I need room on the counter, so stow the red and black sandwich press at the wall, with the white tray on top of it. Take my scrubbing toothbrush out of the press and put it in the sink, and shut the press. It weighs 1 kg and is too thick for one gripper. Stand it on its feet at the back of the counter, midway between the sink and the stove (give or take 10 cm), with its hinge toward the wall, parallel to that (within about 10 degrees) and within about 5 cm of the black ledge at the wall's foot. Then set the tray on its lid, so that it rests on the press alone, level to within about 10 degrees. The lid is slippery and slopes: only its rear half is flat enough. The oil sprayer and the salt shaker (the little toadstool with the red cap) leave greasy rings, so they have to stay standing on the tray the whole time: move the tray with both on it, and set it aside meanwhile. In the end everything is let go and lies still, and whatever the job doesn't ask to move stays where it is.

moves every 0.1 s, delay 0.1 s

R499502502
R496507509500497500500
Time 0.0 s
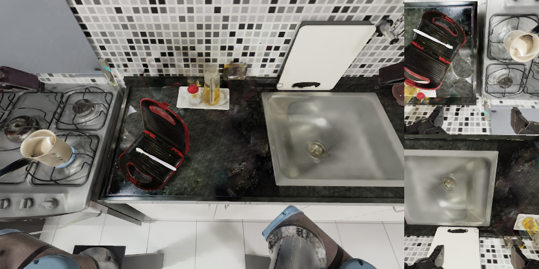C561 R595584321502586551400501501088 L401588322502588548400500504088

R491515520500494500500
R484526532500489500500
R473538545500485500500
R459551555500481500500
R441564562499477500500
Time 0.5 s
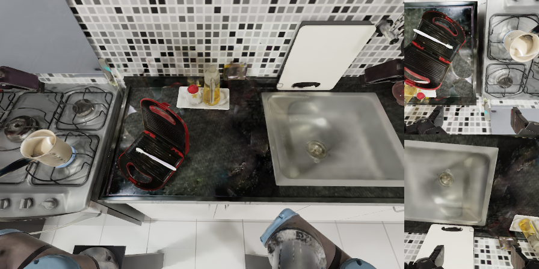C561 R592589328498586551400501493088 L401588322502588548400500504088

R421576565499474500500
R433562550499479500500
R417571545500477500500
R399579537500475501500
R416565527500480501500
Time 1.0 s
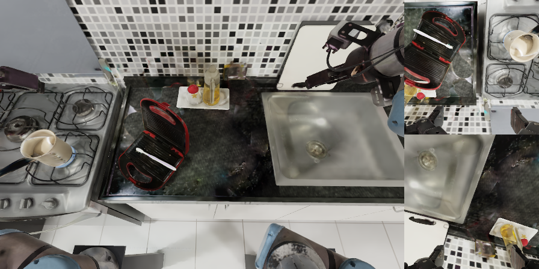C561 R572609345486587548405501470088 L401588322502588548400500504088

R396576519500476501500
R380585506500474500500
R402569501500479500500
R386578487500476500500
R416558486499483500500
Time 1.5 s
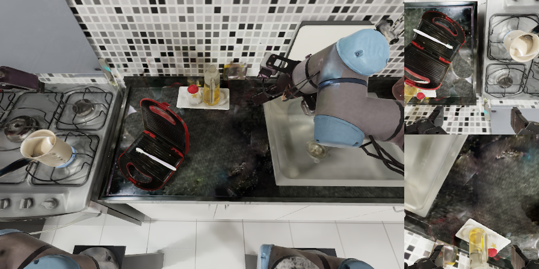C561 R541631350474586543415501447088 L401588322502588548400500504088

R400567472499480500500
R389575456499477500500
R409562461500481500500
R403567446500479500500
R404568434500478500500
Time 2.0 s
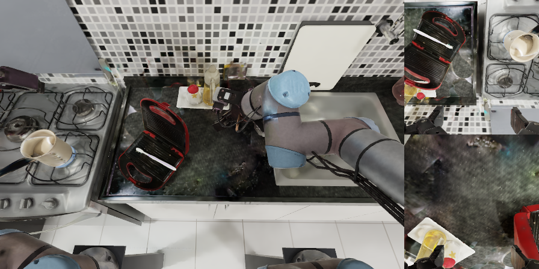C561 R511652342465587536428500430088 L401588322502588548400500504088

R426553444500483500500
R427554435500482500500
R433551431500483500500
R438549429500483500500
R448543434500485500500
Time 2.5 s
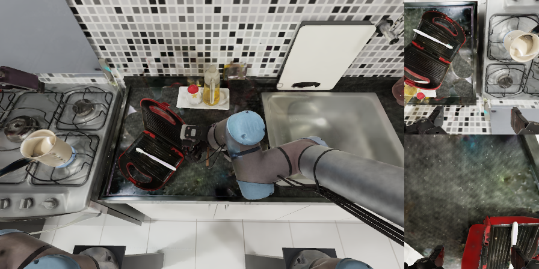C561 R487669324459587529443500418088 L401588322502588548400500504088

R461533448500489500500
R476521465500493500500
R486513479500496500500
R493507489
R497503495
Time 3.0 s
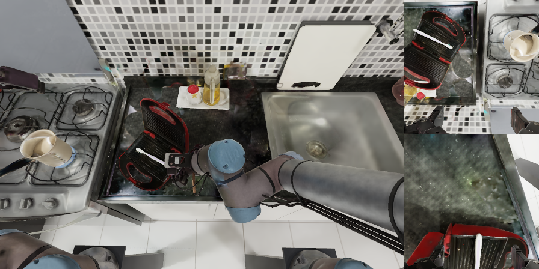C561 R476678309456587524453500412088 L401588322502588548400500504088

R499502498
hold
hold
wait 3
R495501503498500497460
R490502505496500493460
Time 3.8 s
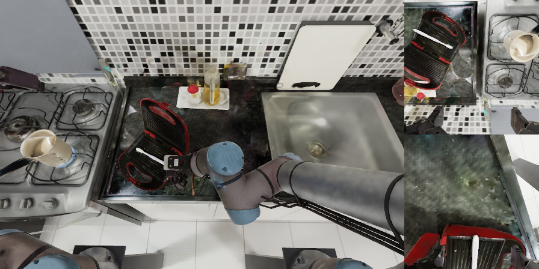C561 R476679308456587524453500412088 L401588322502588548400500504088

R485503508494500490460
R485503507495500490490
R484503508494500489460
R483504508494500489469
R482504509493500488484
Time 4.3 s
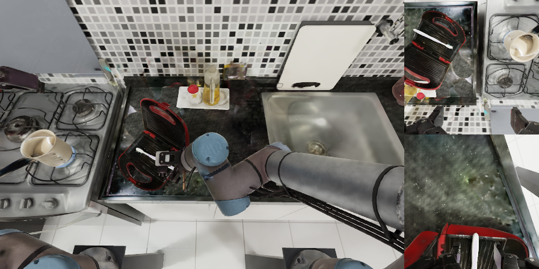C561 R472680310464591519453500412048 L401588322502588548400500504088

R482504509493500488485
R481504510493500488490
R480504510493500487500
R480504510493500487500
R481504510493500487500
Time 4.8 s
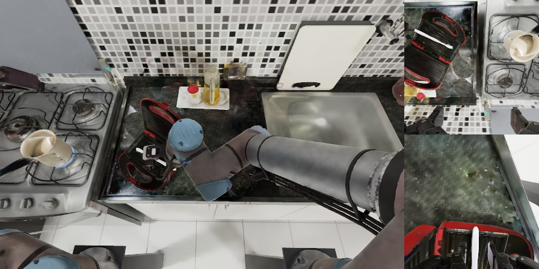C561 R467681313476596513453500412032 L401588322502588548400500504088

R481504510493500487500
R481504510493499487500
R480504510493499487500
R481504509493499487500
R483506508495500490500
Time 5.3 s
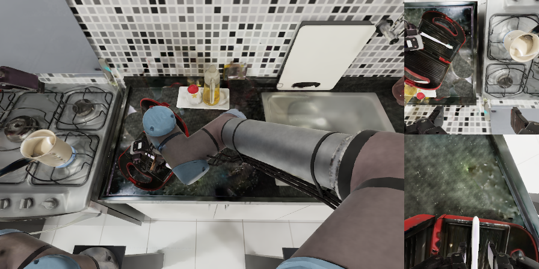C561 R461683316489599505453500411032 L401588322502588548400500504088

R485507507496500492500
R487508506497500494500
R489509506498500496500
R490509505498500497500
R491508505499500497500
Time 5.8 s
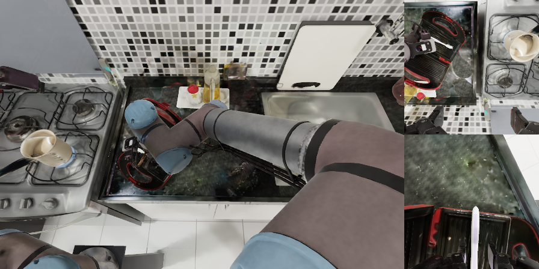C561 R457685318497600501454500411032 L401588322502588548400500504088

R492507504
R493506504
R495506503
R496506502
R497506501
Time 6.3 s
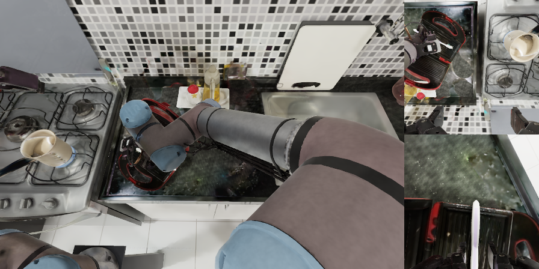C561 R454687319500600501454500411032 L401588322502588548400500504088

R498506501
R498505501
R498505501
R498505501
R498504501
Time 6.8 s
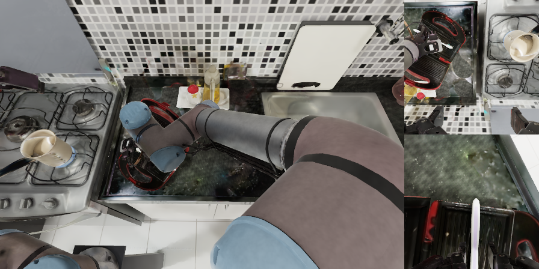C561 R454689319500600500454500411032 L401588322502588548400500504088

R498504501
R499504502
R499503502
R499503502
R499503501
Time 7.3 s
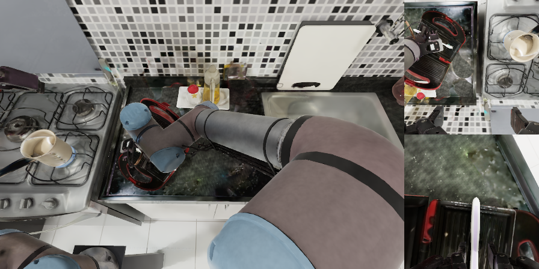C561 R454690319500600500454500411032 L401588322502588548400500504088

R498503501
R498504501
R498504501
R498503501
R499502501
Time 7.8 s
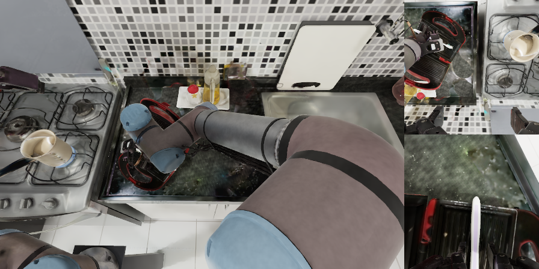C561 R453692319500600500454500411032 L401588322502588548400500504088

hold
hold
hold
hold
R500500501499500500468
R500500500499500500468
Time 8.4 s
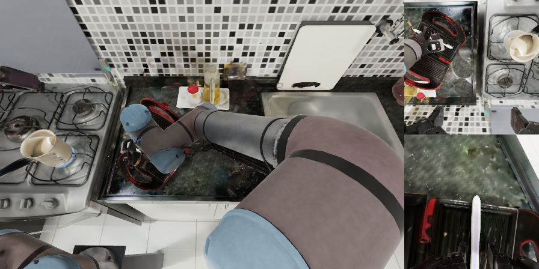C561 R453692320500600501454500411032 L401588322502588548400500504088

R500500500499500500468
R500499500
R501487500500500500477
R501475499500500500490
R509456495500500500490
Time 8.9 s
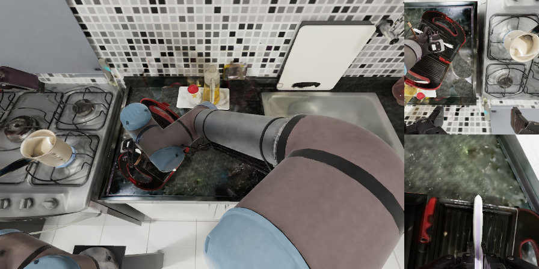C561 R453692320500600500454500411011 L401588322502588548400500504088

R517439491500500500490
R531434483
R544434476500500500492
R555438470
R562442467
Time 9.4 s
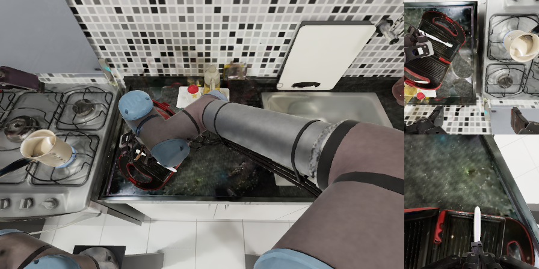C561 R459675317500600499454499411000 L401588322502588548400500504088

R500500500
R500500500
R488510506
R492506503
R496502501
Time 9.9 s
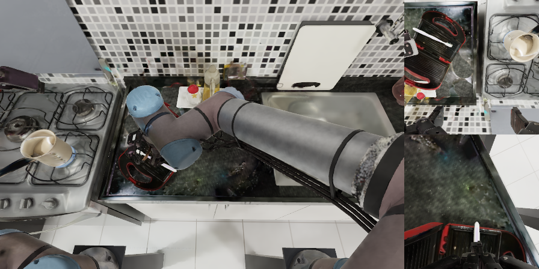C561 R465669314500600499454499411000 L401588322502588548400500504088

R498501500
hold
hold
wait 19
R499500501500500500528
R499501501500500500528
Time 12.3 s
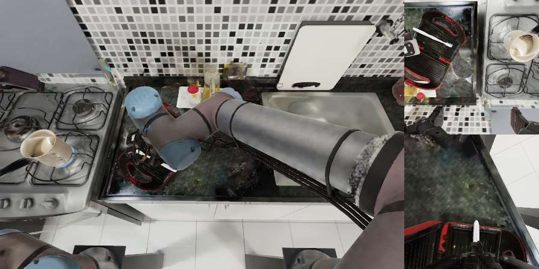C561 R465670314500600499454499411000 L401588322502588548400500504088

R498502501500500500528
R498503501500500500528
R497503501500500500519
R497503501
R497503501
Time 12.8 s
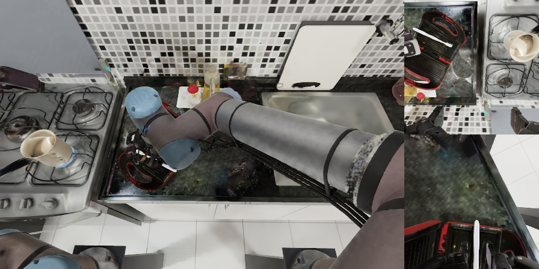C561 R464670314500600499454499411028 L401588322502588548400500504088

R496503501
R496503501
R496503501
R496503501
R496503501
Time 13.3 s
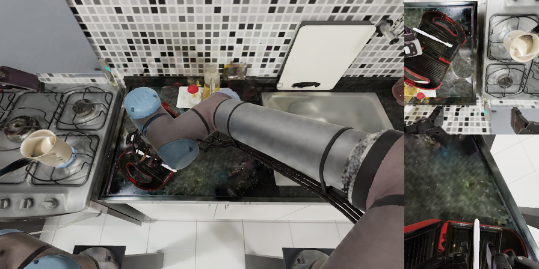C561 R464671314500600499454499411028 L401588322502588548400500504088

R497503501
R497504501
R497504501
R496504501
R496503501
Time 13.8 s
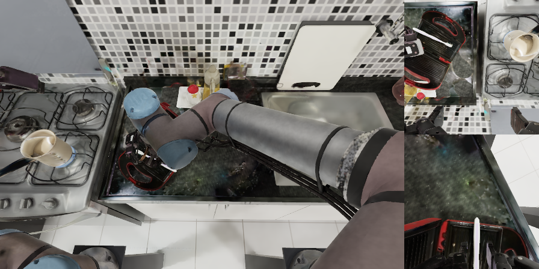C561 R463672315500600499454499411028 L401588322502588548400500504088

R496503501
R496503501
R496503501
R496503501
R496503501
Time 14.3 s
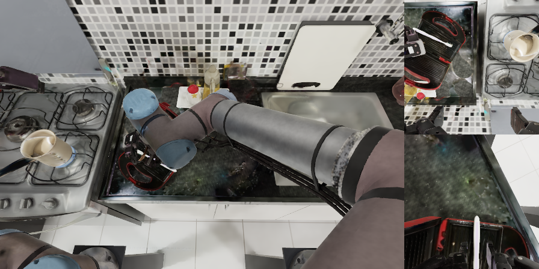C561 R462673315500600499454499411028 L401588322502588548400500504088

R497503500
R497503500
R497503500
R497503501
R497503501
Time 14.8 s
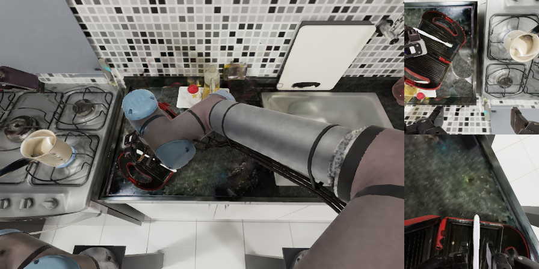C561 R462674315500600499454499411028 L401588322502588548400500504088

R497503501
R496503501
R496503501
R496504501
R496504501
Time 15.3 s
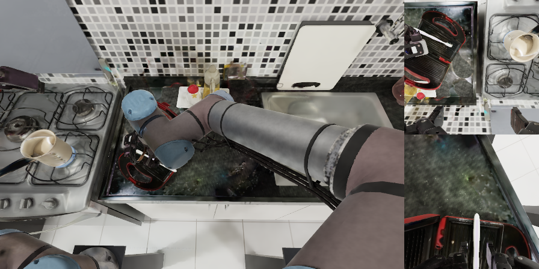C561 R461675316500600499454499411028 L401588322502588548400500504088

R496504501
R496503501
R497503501
R497503501
R497503501
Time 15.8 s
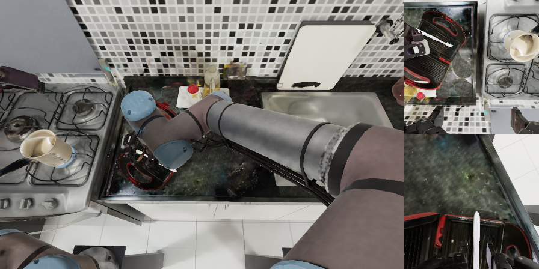C561 R460676316500600499454499411028 L401588322502588548400500504088

R496503501
R496503501
R496504501
R496504500
R496504500
